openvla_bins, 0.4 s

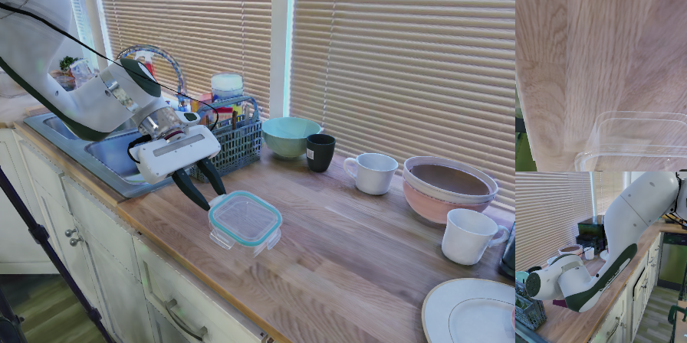R -96 56 699, 60 80 -9, 56 -34 76, 50. Camera 465, 1 -88 -47

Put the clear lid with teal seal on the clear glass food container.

127 138 134 127 129 127 142
